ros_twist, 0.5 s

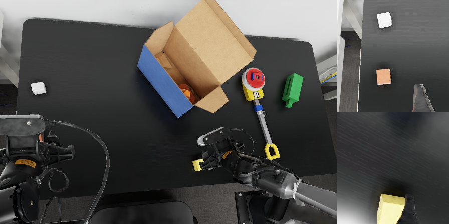R 201 -149 100, 31 -4 -95, 35 -92 15, 58. L 259 317 269, 57 -3 -82, -6 -100 0, 38. Camera 163 197 850, 22 -27 -94, -12 -96 25

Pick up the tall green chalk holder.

right_twist: {linear: {x: -0.084, y: -0.008, z: -0.040}, angular: {x: 0.08, y: 0.13, z: -0.19}}
right_gripper: {position: 0.058}
left_twist: {linear: {x: 0.000, y: 0.000, z: 0.000}, angular: {x: 0.00, y: 0.00, z: 0.00}}
left_gripper: {position: 0.038}
